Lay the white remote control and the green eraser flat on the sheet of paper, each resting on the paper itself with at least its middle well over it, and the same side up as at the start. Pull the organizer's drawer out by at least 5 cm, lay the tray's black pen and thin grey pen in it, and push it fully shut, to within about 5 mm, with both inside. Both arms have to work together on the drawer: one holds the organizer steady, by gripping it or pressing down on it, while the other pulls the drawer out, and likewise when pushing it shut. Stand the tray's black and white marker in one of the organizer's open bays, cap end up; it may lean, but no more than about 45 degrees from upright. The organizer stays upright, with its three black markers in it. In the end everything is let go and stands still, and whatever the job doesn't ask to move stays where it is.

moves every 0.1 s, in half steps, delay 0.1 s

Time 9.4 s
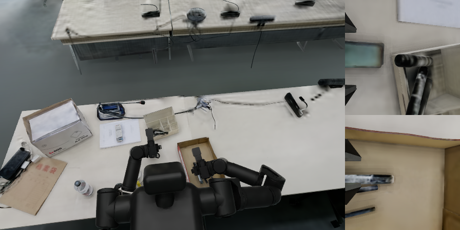C557 R540828359492595529596499529033e614747310 L463830399493591542599500517074e434787307

R499528494
R501510496 L496502499
L496502499
L498502500
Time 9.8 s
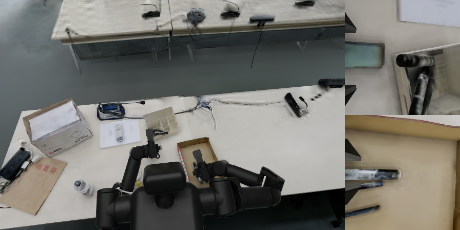C557 R540832358492596528596499529033e613749309 L463830399493591542599500516074e431787307

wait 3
R498514500500500500505 L494516501
R496526499500500502505 L490530501
R497526496 L494538499
R499522496 L500538498e463494505
R498512498 L501524496e461492509
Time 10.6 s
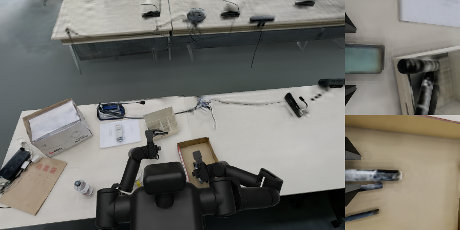C557 R539837358491595528596500529037e613750308 L463837399493591542598499517074e428787307

R498506498 L496508498
R498502500500500500463 L504500499
R498502500500500500463
R500500500500500500476
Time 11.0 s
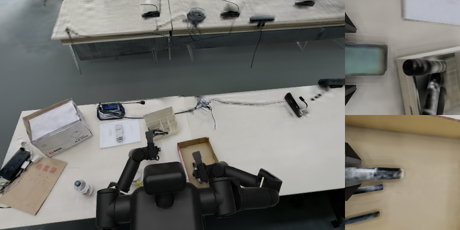C557 R539837358491596528596500529018e612751308 L462838399492591542599501517074e425786308

R500500500500500498482
R500500500500500498482
R500500500500500500482
hold
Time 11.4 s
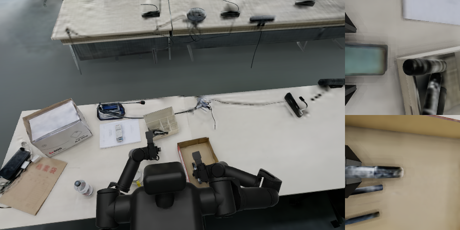C557 R539837358491596528596500529018e612752308 L462838399493591542599501517074e425786308

hold
hold
hold
R502470502 L500500500500502500460
R499438504 L500500500500502500460
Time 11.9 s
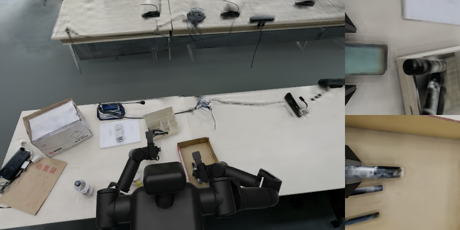C557 R539836357492596527596500529018e612750309 L462838399493591542599500516062e424786308

R485414536512498504490 L500500502500500500460
R474406561519496507490 L500500502500500500460e479494509
R465422582525496511490 L496472499500500500460e474492511
R459442598529496512490 L484444496500500502460
